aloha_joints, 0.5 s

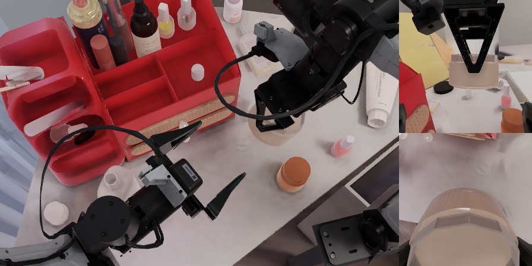R joints 25 79 77 -82 -19 5, 193 -159 189, -6 33 -94, 35 -88 -32, 78. L joints -68 88 17 74 -4 5, 157 -47 184, 44 -90 7, -89 -44 -9, 98. Camera -39 24 829, 34 -8 -94, -23 -97 0
[-1.185, 1.531, 0.305, 1.299, -0.074, 0.091, 1.00, 0.437, 1.384, 1.338, -1.435, -0.328, 0.082, 0.80]

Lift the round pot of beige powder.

[-1.185, 1.531, 0.305, 1.299, -0.074, 0.091, 1.00, 0.603, 1.471, 1.402, -1.366, -0.450, 0.010, 0.38]
